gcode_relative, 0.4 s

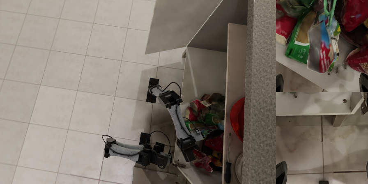R 132 -230 131, 56 0 -83, 0 -100 -1, 97. L 293 -80 212, 58 16 -80, 52 -82 21, 91. Camera -85 -6 1169, -3 18 -98, 99 17 0

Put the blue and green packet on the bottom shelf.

T1 G91 G1 X0.0 Y0.0 Z0.0 A0.0 B0.0 C0.0 S98.2
T2 G91 G1 X27.4 Y11.3 Z-38.8 A-0.1 B-0.1 C0.3 S90.4
